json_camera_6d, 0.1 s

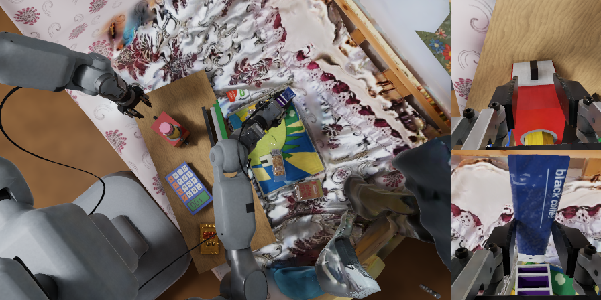R 191 -168 1158, 62 -60 51, 69 73 3, 35. L -256 -125 1203, 26 24 94, 63 -78 2, 34. Camera 1390, -1 -5 -100
{"right": {"position": [0.191, -0.168, 1.158], "rotation": [0.386, -0.333, -0.860, 0.686, 0.727, 0.027], "gripper": 0.035}, "left": {"position": [-0.256, -0.125, 1.203], "rotation": [-0.736, -0.579, 0.350, 0.625, -0.780, 0.025], "gripper": 0.034}}

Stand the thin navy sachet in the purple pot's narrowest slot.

{"right": {"position": [0.190, -0.170, 1.163], "rotation": [0.349, -0.348, -0.870, 0.693, 0.720, -0.010], "gripper": 0.028}, "left": {"position": [-0.256, -0.125, 1.203], "rotation": [-0.736, -0.579, 0.350, 0.625, -0.780, 0.025], "gripper": 0.034}}
